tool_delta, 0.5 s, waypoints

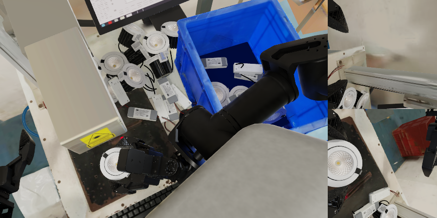R -143 738 87, -75 65 14, 16 -4 99, 88. L -410 666 161, -19 28 94, 98 -2 20, 92. Camera 817, 0 95 31, 100 0 0

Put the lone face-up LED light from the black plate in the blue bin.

R507574345504506497483
